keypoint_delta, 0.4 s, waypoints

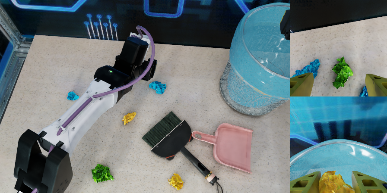R 382 428 429, 16 43 89, 98 0 -18, 34. L -11 651 455, 21 66 72, 96 0 -29, 60. Camera 759, 1 90 44, 100 -1 0

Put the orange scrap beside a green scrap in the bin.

R510553508496550467488548471 L500500500495500502504500499
